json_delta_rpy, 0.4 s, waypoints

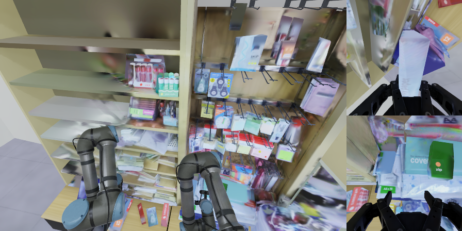R 484 -282 294, 56 2 -83, 8 -100 3, 87. L 344 481 419, 19 61 -77, -72 -45 -53, 48. Camera -254 -230 1586, 80 21 -56, 26 -97 0

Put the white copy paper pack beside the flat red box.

{"right": {"position": {"x": 21.6, "y": -105.7, "z": 12.2}, "rotation": {"roll": 3.7, "pitch": -11.2, "yaw": -8.6}, "grip": 1.00}, "left": {"position": {"x": -21.0, "y": -123.7, "z": -57.2}, "rotation": {"roll": -7.6, "pitch": 11.4, "yaw": -9.3}, "grip": 0.10}}
